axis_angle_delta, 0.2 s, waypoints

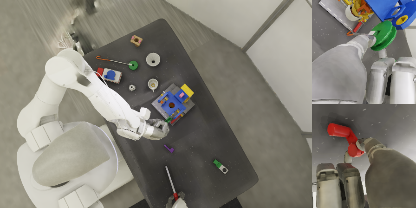R 320 -410 49, 6 23 -97, -97 24 0, 18, tips -46 -85 193, -44 -110 193, -23 -77 97, -4 -81 91, 15 -88 82. L 453 -43 271, 76 18 -63, 23 -97 0, 14, tips -41 86 194, -40 108 193, -21 75 100, -1 76 94, 18 83 84. Camera 385 -87 1322, 8 14 -99, 87 -50 0

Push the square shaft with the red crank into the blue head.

right position: 0.0 0.0 0.0; rotation: 0.22 0.20 -0.95 0.1; gripper: 0.0; thumb: 0.0 0.0 0.0; index: 0.0 0.0 0.0
left position: 0.0 0.0 0.0; rotation: 0.69 0.50 -0.51 0.1; gripper: 0.0; index: 0.0 0.0 0.0
